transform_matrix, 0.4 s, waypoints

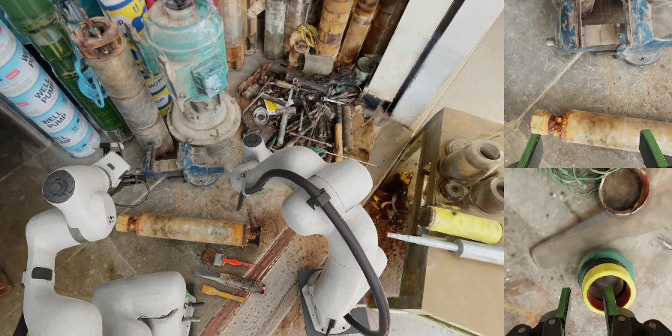R 468 -56 63, -1 1 -100, 8 -100 -1, 29. L 351 365 403, 48 0 -87, 0 -100 -1, 85. Camera -85 -25 1213, 48 -2 -88, -8 -100 -2
right matrix: 0.997 0.079 -0.010 0.468 0.079 -0.997 0.006 -0.056 -0.009 -0.007 -1.000 0.063; gripper: 0.029
left matrix: 0.875 -0.003 0.484 0.351 -0.006 -1.000 0.004 0.365 0.484 -0.007 -0.875 0.403; gripper: 0.085

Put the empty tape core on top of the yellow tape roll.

right matrix: 0.997 0.083 -0.001 0.518 0.083 -0.997 0.000 -0.084 -0.001 0.000 -1.000 0.078
left gripper: 0.086
